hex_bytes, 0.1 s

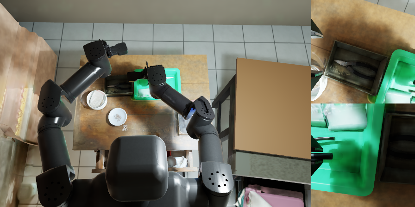R -8 1207 522, -3 97 25, -13 -25 96, 12. L -244 1092 521, 0 100 0, 35 0 -94, 50. Camera 1259, 1 95 30, 100 -1 0

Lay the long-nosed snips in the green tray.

7FC7FA819800800800FFF80080080080080080087D
